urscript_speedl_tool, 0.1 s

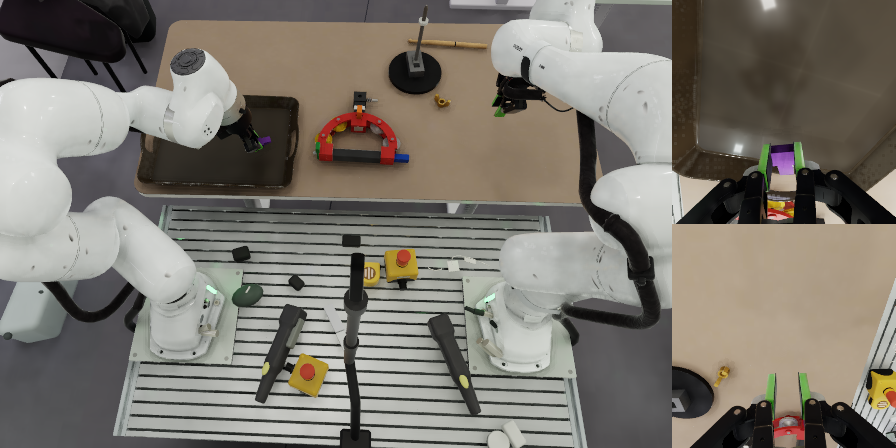R 379 922 710, -9 100 -1, 7 0 -100, 26. L -214 1018 680, 20 97 13, -38 -4 92, 26. Camera 1073, -1 91 41, 100 1 0

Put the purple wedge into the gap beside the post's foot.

speedl(in_tool([0.000, 0.000, 0.000, 0.00, 0.00, 0.00]), a=5) # right
rq_move(180) # right
speedl(in_tool([-0.248, 0.059, -0.056, -0.30, 0.45, 0.99]), a=5) # left
rq_move(255) # left
